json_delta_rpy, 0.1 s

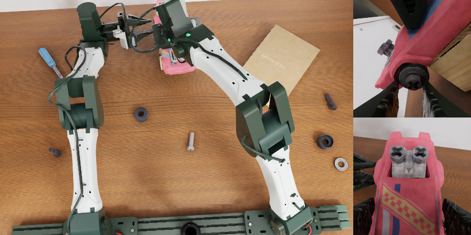R 556 16 145, 70 9 -71, 12 -99 0, 86. L 607 98 99, 14 -99 -2, -59 -7 -81, 33. Camera 16 28 886, 33 -1 -94, -5 -100 -1

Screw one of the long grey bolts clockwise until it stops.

{"right": {"grip": 0.79}, "left": {"position": {"x": -0.1, "y": 0.0, "z": 0.7}, "rotation": {"roll": -1.6, "pitch": 11.0, "yaw": 0.0}}}
